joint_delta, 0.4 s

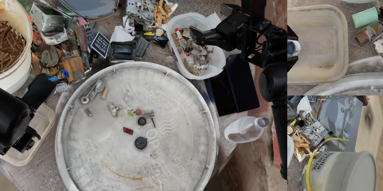R joints 12 -11 -16 -116 7 46 36, 459 -337 184, 79 22 -57, 28 -96 1, 107. L joints -51 32 -85 -84 61 71 4, 359 174 21, 0 0 -100, -82 -57 0, 28. Camera 208 130 864, 16 -33 -93, -40 -88 24

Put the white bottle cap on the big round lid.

L517499636409695652715472
